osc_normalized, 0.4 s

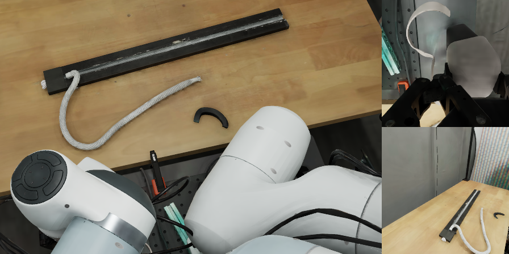R 5 273 194, 0 1 -100, -2 100 1, 50. Camera -219 135 1057, 43 -9 -90, -20 -98 0

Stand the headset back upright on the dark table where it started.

[0.002, -0.002, -0.001, 0.000, 0.000, 0.000, 0.77]
